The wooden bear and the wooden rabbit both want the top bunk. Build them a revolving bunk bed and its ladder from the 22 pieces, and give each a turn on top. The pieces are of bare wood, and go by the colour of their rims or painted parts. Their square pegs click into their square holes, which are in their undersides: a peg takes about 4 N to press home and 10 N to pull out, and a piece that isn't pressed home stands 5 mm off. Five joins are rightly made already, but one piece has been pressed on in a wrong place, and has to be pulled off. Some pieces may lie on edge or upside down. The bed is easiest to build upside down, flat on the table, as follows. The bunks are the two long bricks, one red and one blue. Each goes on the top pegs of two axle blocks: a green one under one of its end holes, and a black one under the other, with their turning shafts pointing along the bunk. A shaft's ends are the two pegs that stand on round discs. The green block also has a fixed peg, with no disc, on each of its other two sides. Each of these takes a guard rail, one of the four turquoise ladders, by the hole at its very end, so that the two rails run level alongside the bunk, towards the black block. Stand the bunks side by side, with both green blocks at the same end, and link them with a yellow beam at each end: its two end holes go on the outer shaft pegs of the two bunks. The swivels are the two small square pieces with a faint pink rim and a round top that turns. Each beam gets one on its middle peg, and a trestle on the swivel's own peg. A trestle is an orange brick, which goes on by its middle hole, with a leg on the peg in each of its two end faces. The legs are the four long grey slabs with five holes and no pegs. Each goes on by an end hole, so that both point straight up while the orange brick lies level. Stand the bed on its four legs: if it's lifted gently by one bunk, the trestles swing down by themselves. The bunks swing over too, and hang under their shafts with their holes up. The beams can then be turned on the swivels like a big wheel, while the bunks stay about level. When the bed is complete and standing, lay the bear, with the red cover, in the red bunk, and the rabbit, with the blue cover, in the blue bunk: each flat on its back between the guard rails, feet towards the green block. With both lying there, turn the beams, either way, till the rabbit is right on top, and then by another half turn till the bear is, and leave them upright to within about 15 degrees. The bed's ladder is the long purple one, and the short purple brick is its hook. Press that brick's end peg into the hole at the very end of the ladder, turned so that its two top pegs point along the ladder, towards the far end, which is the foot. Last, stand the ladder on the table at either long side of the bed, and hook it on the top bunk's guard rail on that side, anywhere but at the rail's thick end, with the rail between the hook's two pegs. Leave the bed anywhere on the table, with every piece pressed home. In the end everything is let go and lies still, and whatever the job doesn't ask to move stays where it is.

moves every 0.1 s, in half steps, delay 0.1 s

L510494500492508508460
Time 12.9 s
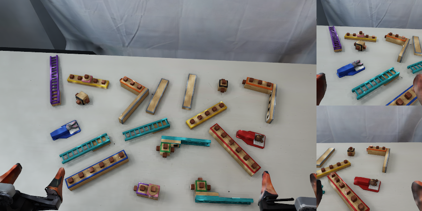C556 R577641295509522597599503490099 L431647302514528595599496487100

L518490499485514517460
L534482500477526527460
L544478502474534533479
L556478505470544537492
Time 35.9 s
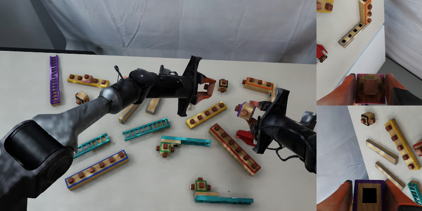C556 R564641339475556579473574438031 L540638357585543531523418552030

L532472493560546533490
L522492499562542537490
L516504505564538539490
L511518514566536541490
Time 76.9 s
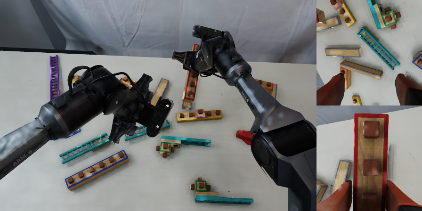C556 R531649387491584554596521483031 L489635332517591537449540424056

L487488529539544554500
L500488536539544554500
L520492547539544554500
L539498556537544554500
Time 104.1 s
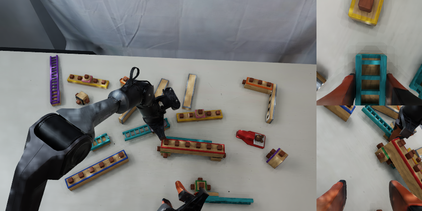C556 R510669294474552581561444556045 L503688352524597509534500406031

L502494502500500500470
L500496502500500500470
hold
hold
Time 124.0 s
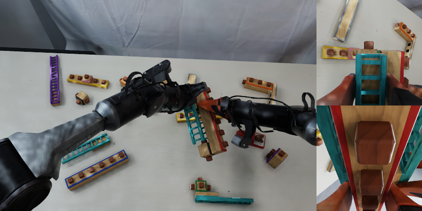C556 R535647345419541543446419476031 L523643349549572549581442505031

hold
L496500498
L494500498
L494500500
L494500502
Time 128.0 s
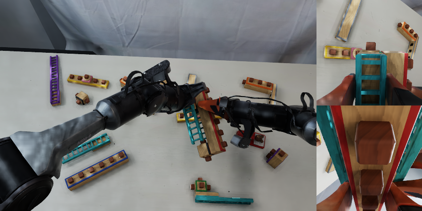C556 R534646345419540542447419475031 L523644349548573548582443506031

R458452468507476520490 L500548494494498510490
R461456470507478520490 L500546494494498508490
R463458472505480518490 L498544494494500508490
R463456470507478518490 L496546494492500506490
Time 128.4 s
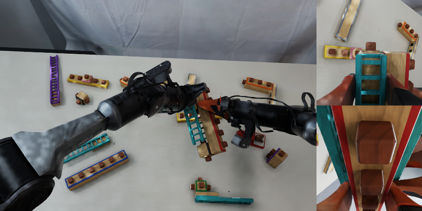C556 R534646345418539542449418476031 L523644349547573549582443506031

R461454470507478518490 L496548494490502506490
R461454470507478518490 L496548494492500506490
R461454470507478518490 L496548494492500508490
R483480487504490506490 L496524498498498504490
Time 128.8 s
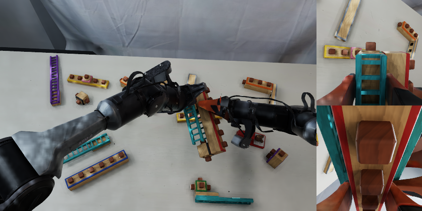C556 R534646345418539542449418476031 L523644349548573548582443506031

R506508506502502496490 L498500500502498500490
R506508506502504496490 L498498502
R504510504500502496490 L496494502
R504510504 L498494502
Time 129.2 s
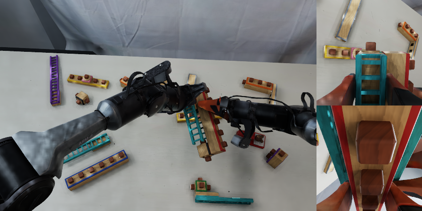C556 R534646345418540542448418475031 L523645349547574548582443506031

R504508504 L498496500
R504508504 L498494500
R504508504 L498494500
R504508504 L498494500
R504508504 L498494500
R504508504 L498496500
R506506504 L498494500
R506506502 L498494500
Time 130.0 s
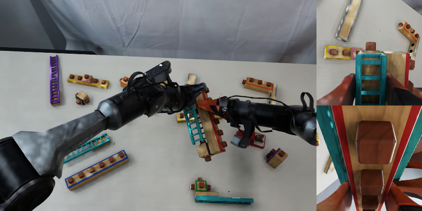C556 R534646345418540542448418475031 L523645350547574549582443507031

R506506502 L498496500
R504506502 L498496500
R504506502 L498496500
R504506502 L498496500
R504504502 L498496500
R504504502
R502504500
R502504500
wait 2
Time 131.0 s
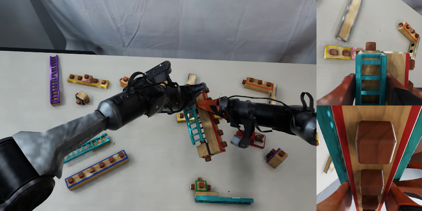C556 R534646345418540542448419475031 L523645349547574549582443507031

hold
R498500500 L502500502
R494498498 L504504502
R496500498 L504502502
R498500500 L502500502
L502502502498500500515
L502502502498500500515
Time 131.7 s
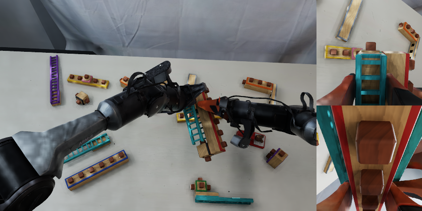C556 R534646345418540542447419475031 L523645349547574549582443507032

L502500502500500500512
R486490491500494506490 L510502498
R477486485502490506490 L514504493
R477488485502492506490 L514504493
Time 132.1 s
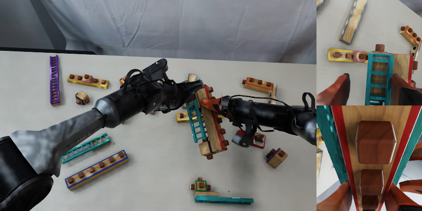C556 R537648347422543545444420478031 L521644351545574549582444509045

R481490489502492506490 L505492488
R488492493502494504490 L495478482
R494494496 L469462479502502502500
R498496500 L445450477502502506500
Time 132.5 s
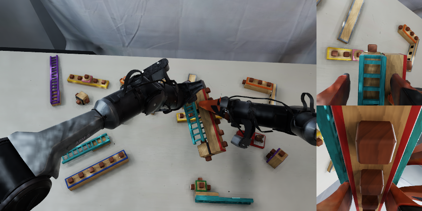C556 R535647345419540542447419476031 L521641349547573550582443507045

R494468502514492491490 L417452480507506514500
R488440505525482485490 L397456487509508520500
R474436503537466470490 L399468491509508520500
R464448498542456460490 L411476490507508520500
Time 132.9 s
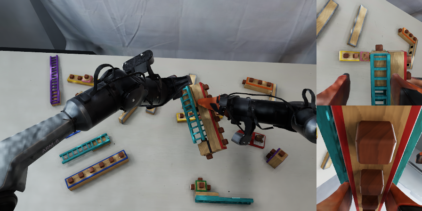C556 R533643346418541541445424466031 L509632347544573552585447502045

R454486492540448454490 L431486489505506516500
R452514492538446450490 L443492489503506514500
R450544494536444450490 L463500490500504508500
R452564496534442450490 L480506493498502506500
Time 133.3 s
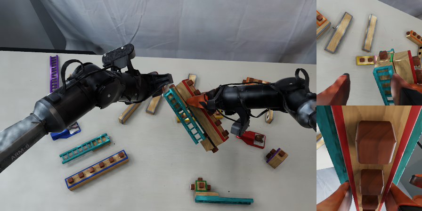C556 R525639345419552526445447435031 L498627346540574554589454497045

R452580498534442450490 L490510494
R454588500536440452490 L494510494
R454594502536440454490 L496510496
R454596504538440456490 L496510496
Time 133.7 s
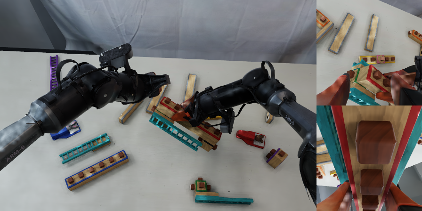C556 R515652341427568507464470412031 L497627345540575554589455497045

R460590506536442462490 L496508496
R464584508534446466490 L496506498
R470570509531454473490
R479558513529462477490
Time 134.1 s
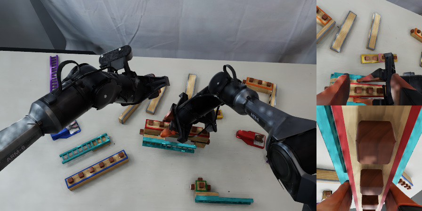C556 R506668338443582493497489401031 L496628345539575553590456497045

R485546517525472483490
R489540521523478487490
R497534522518488491490
R501532524516494495490
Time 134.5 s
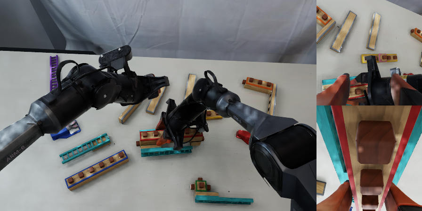C556 R503675336449586490511495401031 L496628345539575553590456497045

R503520526514500497490
R505512524512500497490
R505506520510502498490
R505506520510502498490
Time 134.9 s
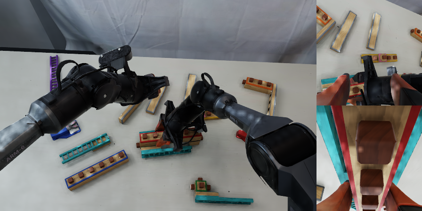C556 R503677337450586491512497401031 L496628345539575553590456497045

R505506520508502498490
R505506518508502498490
R505504516508502498490
R503502512506500498490
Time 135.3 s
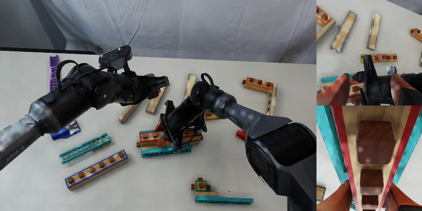C556 R503677338450586493511498401031 L496628345539575553590456497045

R502500506
R502500502
hold
hold
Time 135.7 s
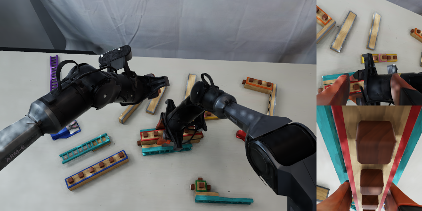C556 R504678339451587494511500401031 L496628345539575553590456497045

hold
R500498502500500500515
R500498502500500500515
R500498502500500500512
hold
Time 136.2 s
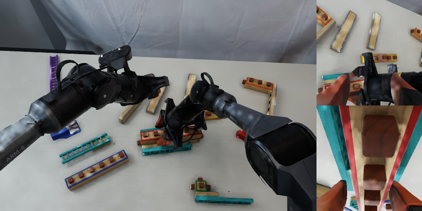C556 R503677340451587495511501401044 L496628345539575553590456497045

R502504498
R502504496
R502504498
R510488498 L484498495502502504500
R520472499 L466496492504504506500
R520444499500498500500 L439492485507506512500
R514420499500494502500 L425492481507506516500
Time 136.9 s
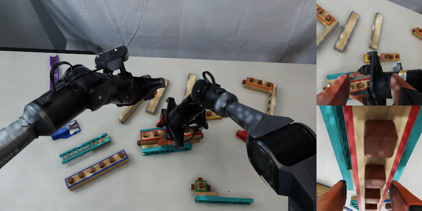C556 R505676340451587495512501401044 L493628344538576553591458495045

R455438488500484502500 L415494474507508520500
R403466474498476500500 L410498468507508520500
R368498454496470498500 L408502464507510522500
R357522437494470498500 L408506460507510522500
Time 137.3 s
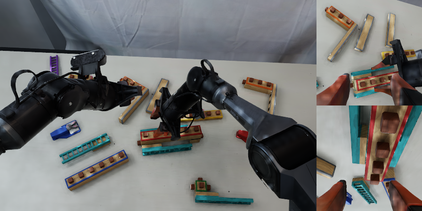C556 R494666340450586492522504403044 L476626339532577555594469489045

R365534428494472498500 L414510458507510522500
R370536426496474498500 L420512458507510522500
R386532425496476498500 L432512461505508518500
R401530429496478498500 L442514465505508518500
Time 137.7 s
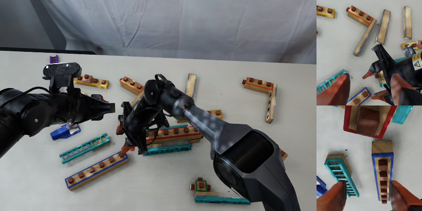C556 R473671329452586484536502407044 L463627332527578557596478484045

R425526437496484498500 L453514470503506514500
R441522447498488498500 L459512474503506514500
R456518458498490498500 L467510478501506512500
R464516466498492498500 L471510481500504510500
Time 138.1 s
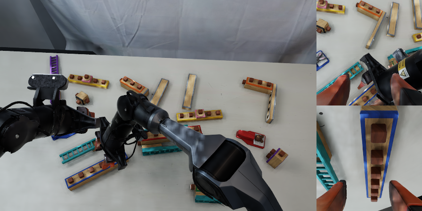C556 R459675319455586478546502411044 L455629326523579557597487479045

R475518475 L481508489500502506500
R485520481 L490506494
R493516488 L496504498
R496510494
